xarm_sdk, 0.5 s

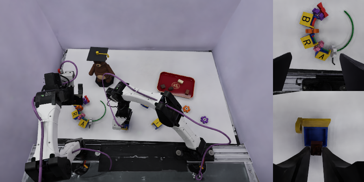R 170 75 48, -47 6 -88, 17 98 -3, 19. L 227 335 198, 57 0 -82, 0 -100 0, 87. Camera -172 12 949, 52 0 -86, -1 -100 0
right.set_servo_cartesian([169.5, 75.4, 47.8, -178.3, -28.0, 169.3])
right.set_gripper_position(188)
left.set_servo_cartesian([226.6, 334.8, 197.6, 179.9, -34.8, 0.3])
left.set_gripper_position(850)

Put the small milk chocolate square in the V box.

right.set_servo_cartesian([156.5, 75.1, 47.8, -179.8, -30.5, 170.4])
right.set_gripper_position(66)
left.set_servo_cartesian([226.5, 334.7, 197.5, 179.9, -34.7, 0.3])
